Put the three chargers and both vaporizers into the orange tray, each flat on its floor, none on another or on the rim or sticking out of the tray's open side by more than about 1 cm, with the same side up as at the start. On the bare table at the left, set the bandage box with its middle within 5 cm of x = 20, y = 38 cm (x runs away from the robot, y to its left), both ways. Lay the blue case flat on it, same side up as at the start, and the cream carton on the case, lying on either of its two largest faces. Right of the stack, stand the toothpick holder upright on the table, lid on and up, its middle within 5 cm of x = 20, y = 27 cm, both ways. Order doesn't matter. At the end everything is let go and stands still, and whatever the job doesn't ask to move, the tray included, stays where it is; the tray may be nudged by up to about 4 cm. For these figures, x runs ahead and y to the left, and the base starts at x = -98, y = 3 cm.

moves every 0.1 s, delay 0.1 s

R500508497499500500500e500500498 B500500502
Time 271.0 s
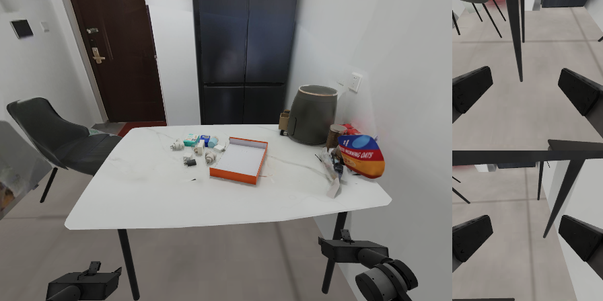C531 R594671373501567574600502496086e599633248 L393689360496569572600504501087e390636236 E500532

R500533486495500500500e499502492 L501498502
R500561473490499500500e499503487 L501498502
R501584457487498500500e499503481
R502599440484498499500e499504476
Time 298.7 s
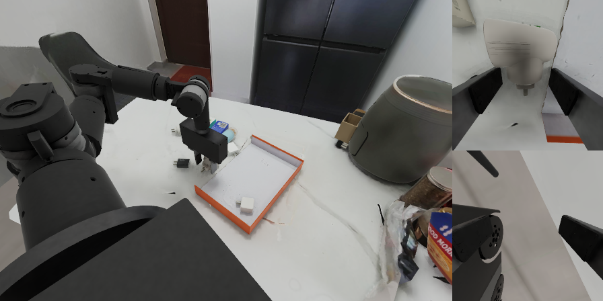C546 R603759187516597517569501428086e561628148 L485645375500600500579500439061e418561375 E550546

L500502500500500500470
L500500500500500500470
L500500500500500500490
L500500500500500500491
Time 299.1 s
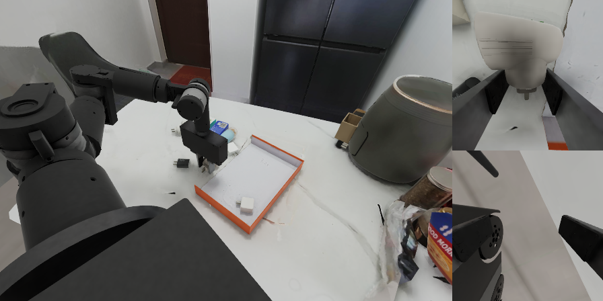C546 R603759187516597517569501428086e561628148 L485646375500600500580500439041e418561375 E550546

L500500500500500500491
L500478500
L500455500
L500471500
L501493500e500503500
hold
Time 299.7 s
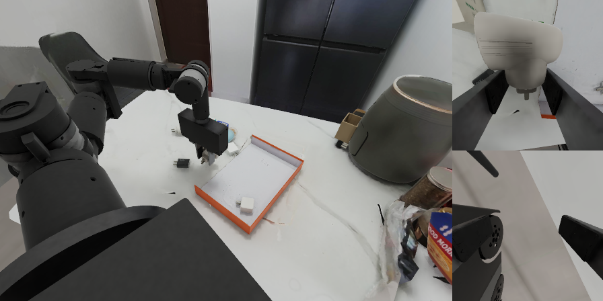C546 R603759187516597517569501428086e561628148 L485635375500600500580500440041e418558376 E550546

hold
hold
hold
L505501499500502500490e505500502
L519503495499509500490e519500505
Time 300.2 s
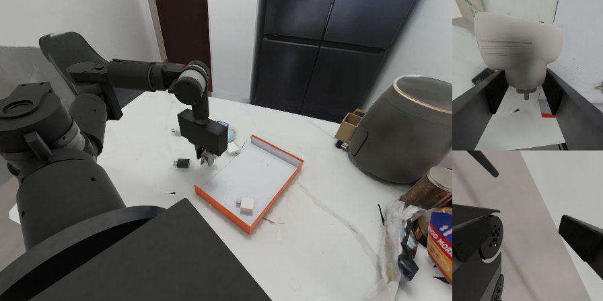C546 R603759187516597517569501428086e561628148 L485635375500600500579500439041e419559376 E550546

L537505489498518500490e536499509
L550506483499524499490e550498509
L557507477499527499490e558496505
L558507473500529500490e563495500
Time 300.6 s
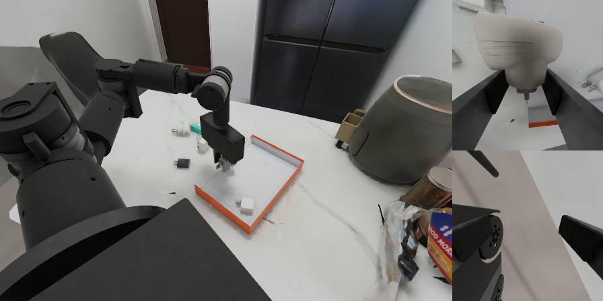C546 R603759186516597517569501428086e561628148 L499637371500600498563499422041e432559378 E550546

L555507471501528500490e562495495
L548506472501525500490e553494491
L536504477501519500490e541495490
L521502485501511500490e524497493
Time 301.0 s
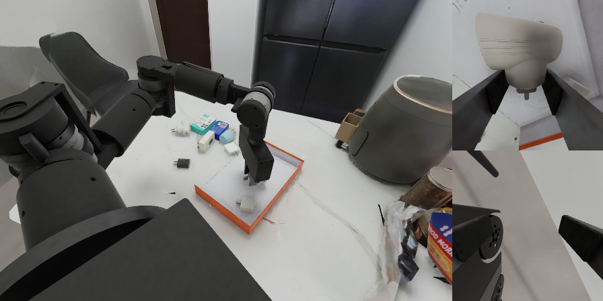C546 R603759186516597517569501428086e561628148 L524640358499600499522499402041e458557377 E550546

L508501494500504500490e509499497
L502500498
hold
hold
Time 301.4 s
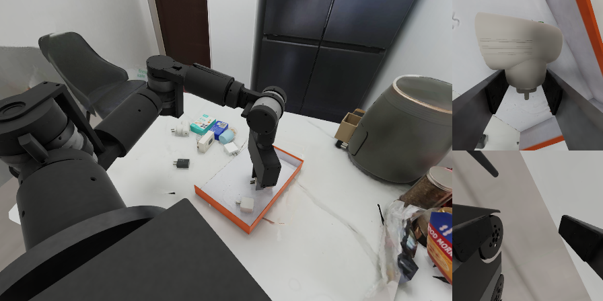C546 R604765183516597517569501428086e562634144 L527647352500600500516500401041e464562371 E550546

hold
L500506500
L500512500
L500509500
L500506499
L500506500
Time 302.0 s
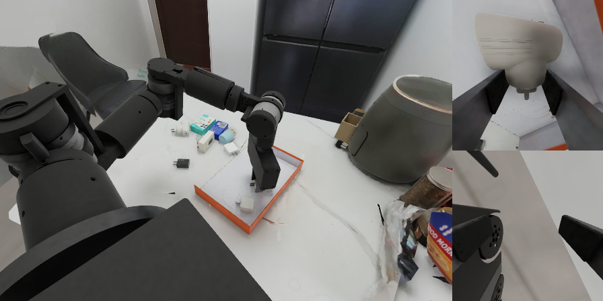C546 R604765183516597517569501428086e562634144 L527650352499600499516499401041e464564371 E550546

L500503500500500500517
L500500500500500500517
L500500500500500500505
hold
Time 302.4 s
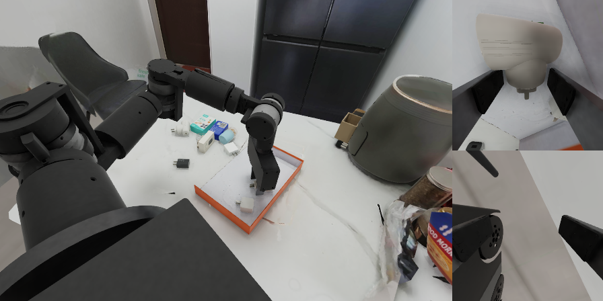C546 R604765183516597517569501428086e562634144 L527651352500600499516499401057e464564371 E550546

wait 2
L500478500
L500456500
L501463500
L500478500
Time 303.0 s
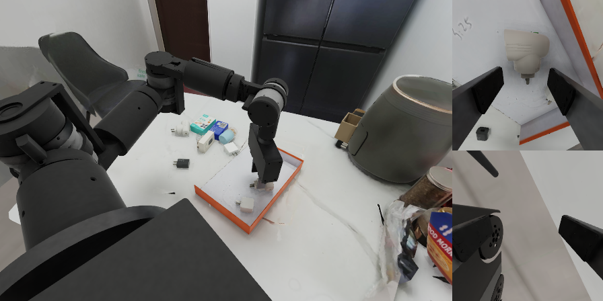C546 R604765183516597517569501428086e562634144 L527641352500600500517500401057e463560371 E550546

L500490500
L501497500
hold
hold
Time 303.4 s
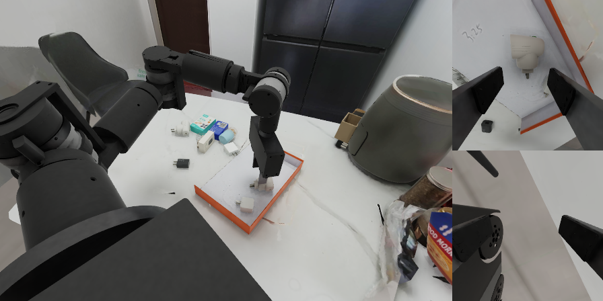C546 R604765183516597517569501428086e562634144 L527637352500600500517500401057e462557371 E550546

hold
L496502502e495502502
L487505508499502499500e484507505
L476509516497504499500e468513509
L464512523496504498500e454518509
L452514527496504498500e441519507
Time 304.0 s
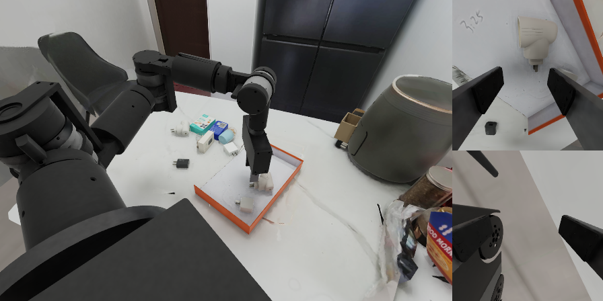C546 R604765183516597517569501428086e562634144 L520639357501600497512496401057e453561373 E550546

L441516529497504498500e433518501
L436514529499505498500e429515494
L430511528501505500500e430510487
L428509523503504501500e433504481
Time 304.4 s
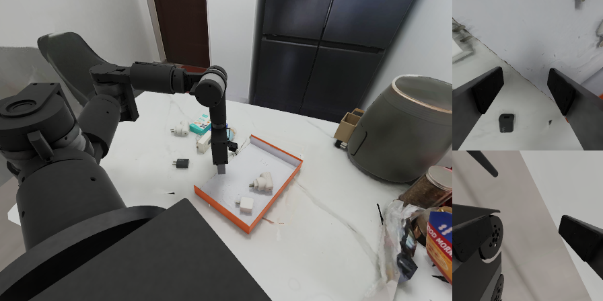C546 R604765183516597517569501428086e562634144 L498645367504600493504493400057e428568373 E550546

L433505519504503502500e441498477
L441501515504503502500e452495477
L454499510503503502500e464494480
L473499505e481496488
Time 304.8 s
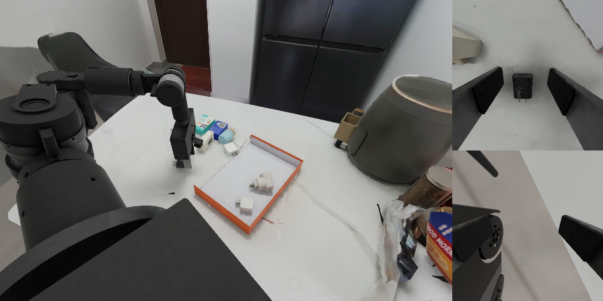C546 R604765183516597517569501428086e562634144 L467647376501600498497498400057e402567364 E550546

L490499502e494498496
L498500501
hold
hold
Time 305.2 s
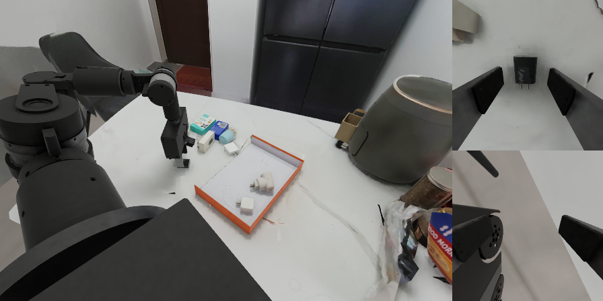C546 R604765183516597517569501428086e562634144 L462647377500600499496499400057e398567361 E550546

hold
L501505500
L502511500
L501512501500499501500
L500512501
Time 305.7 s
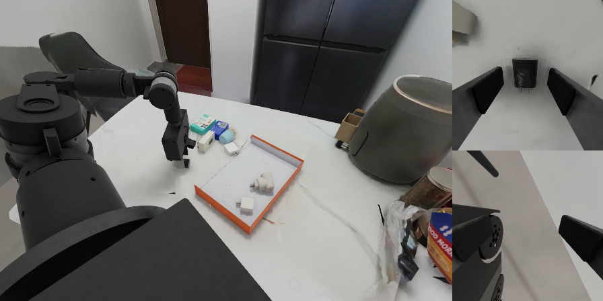C546 R604765183516597517569501428086e562634144 L463649377500600499496499400057e398567361 E550546

L500512500
L500508500
L500503500500500500468
L500500500500500500468
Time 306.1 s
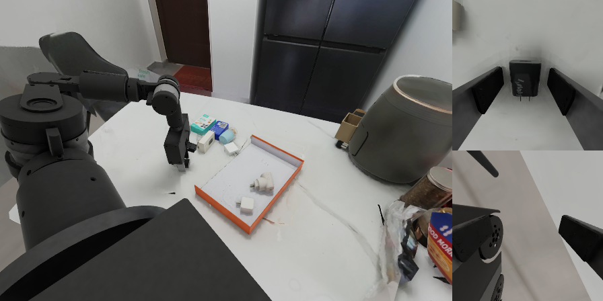C546 R604765183516597517569501428086e562634144 L463653377500600499496499400057e399567362 E550546

L500500500501500500490
L500500500500500500491
L500500500500500500491
hold
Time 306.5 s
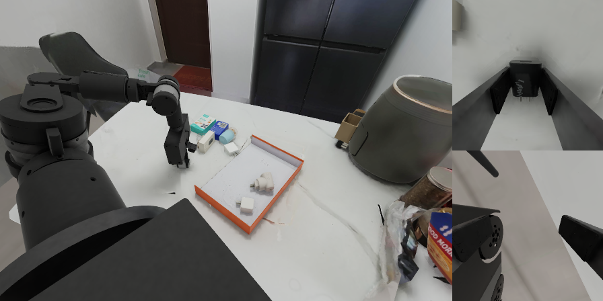C546 R604765183516597517569501428086e562634144 L463653377500600500496500400035e399567362 E550546

L500477500
L500455500
L501471501
L501493501
